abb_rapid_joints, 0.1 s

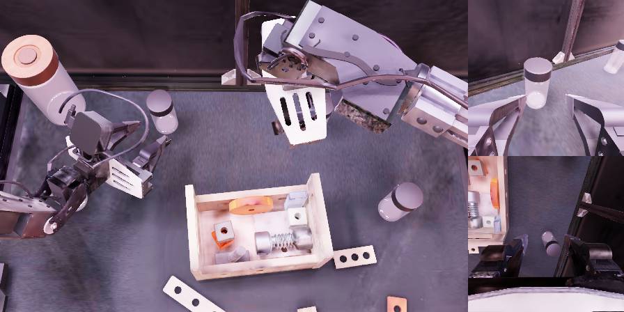R joints -29 23 -28 -11 88 138, 278 -58 216, 21 0 -98, 96 21 20, 52. L joints 35 11 55 -25 -47 2, 299 152 77, 78 -53 -34, -53 -84 10, 52. Camera -6 5 752, 36 0 -93, 0 -100 0
T_ROB_R: MoveAbsJ [-28.7,22.9,-27.8,-10.7,88.3,138.1], vmax, fine, tool0;
T_ROB_R: g_MoveTo 51.6;
T_ROB_L: MoveAbsJ [34.7,10.9,54.7,-24.6,-47.4,2.4], vmax, fine, tool0;
T_ROB_L: g_MoveTo 51.8;

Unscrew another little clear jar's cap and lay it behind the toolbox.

T_ROB_R: MoveAbsJ [-26.4,11.9,-7.4,-21.2,70.3,128.5], vmax, fine, tool0;
T_ROB_R: g_MoveTo 52.8;
T_ROB_L: MoveAbsJ [38.2,2.5,53.4,-17.1,-28.9,-2.5], vmax, fine, tool0;
T_ROB_L: g_MoveTo 52.7;
